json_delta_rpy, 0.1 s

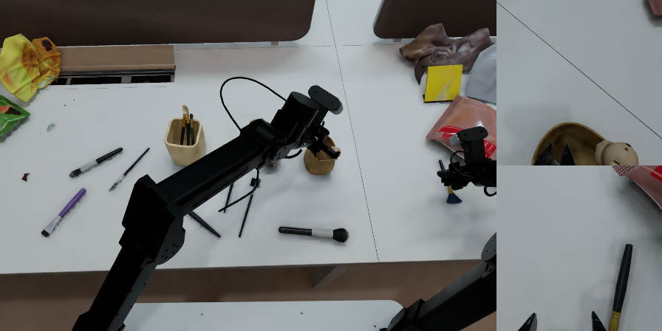R 361 -475 66, 44 29 -85, 28 -94 -18, 32. L 443 -170 127, 47 -61 -63, -73 -67 11, 7. Camera -10 7 849, 45 0 -89, -1 -100 0

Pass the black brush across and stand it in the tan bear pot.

{"right": {"position": {"x": -0.5, "y": -4.0, "z": -1.3}, "rotation": {"roll": -1.1, "pitch": 0.0, "yaw": -2.0}, "grip": 0.38}, "left": {"position": {"x": 0.4, "y": 0.0, "z": -3.3}, "rotation": {"roll": 0.1, "pitch": 0.5, "yaw": 0.0}, "grip": 0.03}}
